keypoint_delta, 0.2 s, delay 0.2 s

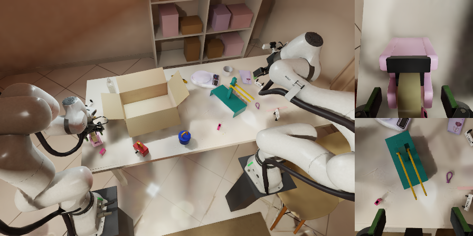R 448 692 775, -12 89 43, 97 0 25, 85. L -512 1028 600, -1 100 0, 88 1 48, 79. Camera 1084, 0 81 59, 100 0 0

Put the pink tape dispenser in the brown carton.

L497509500505500502497499498
